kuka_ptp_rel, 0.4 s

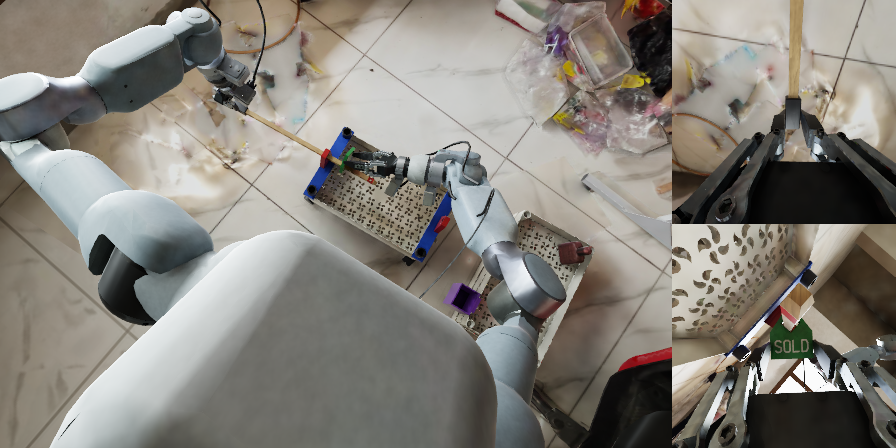R joints -16 79 -56 39 -114 13 66, 398 161 198, -28 93 -24, -70 -3 71, 60. L joints 42 -17 14 -81 9 5 65, 369 504 184, 1 -4 -100, -100 -3 -1, 20. Camera 91 18 1181, 14 8 -99, 52 -85 0

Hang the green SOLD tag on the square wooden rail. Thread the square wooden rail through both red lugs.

R: PTP_REL {A1 -0.05, A2 0.06, A3 -0.09, A4 -0.04, A5 0.00, A6 -0.02, A7 0.02}
R: GRIP(82.1)
L: PTP_REL {A1 0.15, A2 0.07, A3 -0.01, A4 -0.11, A5 -0.10, A6 0.09, A7 -0.13}
L: GRIP(0.0)
